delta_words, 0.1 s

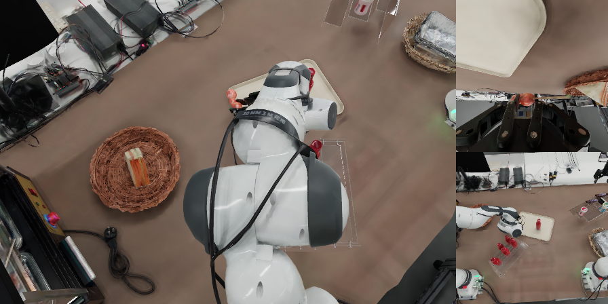R 32 889 532, -65 62 44, -57 -1 -82, 34. Camera 1018, 0 92 38, 100 0 0

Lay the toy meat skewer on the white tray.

R right 29 down 19 away 28 tipnear 1 cw 2 tipright 1 close 34
